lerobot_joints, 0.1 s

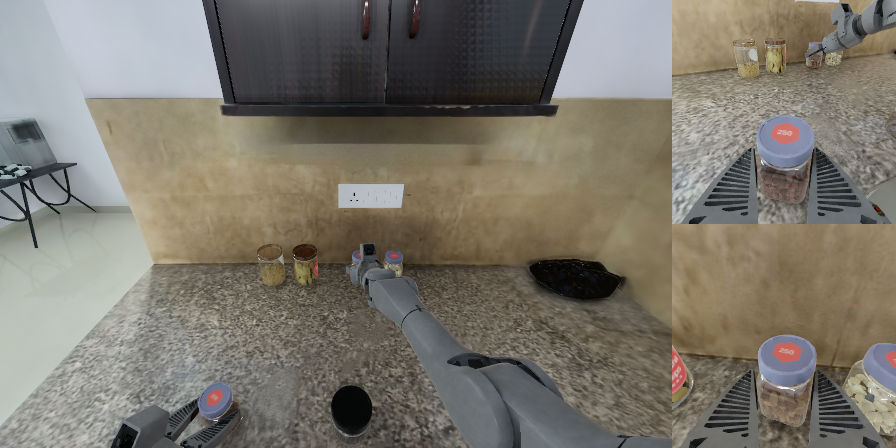R joints -42 11 -11 -54 1 -23 -11, 667 -51 60, 86 7 -50, 9 -100 1, 76. L joints 132 11 -22 -130 -10 10 -30, 191 278 60, 80 -30 -53, -35 -94 0, 74. Base. Camera -105 28 675, 87 1 -50, 1 -100 0
{"right_j1.pos": -42.3, "right_j2.pos": 10.6, "right_j3.pos": -11.5, "right_j4.pos": -53.8, "right_j5.pos": 1.2, "right_j6.pos": -22.8, "right_j7.pos": -11.2, "right_grip.pos": 63, "left_j1.pos": 131.7, "left_j2.pos": 10.7, "left_j3.pos": -22.4, "left_j4.pos": -129.8, "left_j5.pos": -10.1, "left_j6.pos": 10.2, "left_j7.pos": -29.5, "left_grip.pos": 61, "forward.pos": 0.0, "left.pos": 0.0, "turn_left.pos": 0.0}

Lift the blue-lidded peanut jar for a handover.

{"right_j1.pos": -41.3, "right_j2.pos": 10.7, "right_j3.pos": -11.1, "right_j4.pos": -50.8, "right_j5.pos": 1.6, "right_j6.pos": -20.5, "right_j7.pos": -11.1, "right_grip.pos": 54, "left_j1.pos": 131.8, "left_j2.pos": 10.7, "left_j3.pos": -22.6, "left_j4.pos": -130.9, "left_j5.pos": -10.2, "left_j6.pos": 11.2, "left_j7.pos": -29.5, "left_grip.pos": 53, "forward.pos": -0.3, "left.pos": -0.2, "turn_left.pos": 0.0}
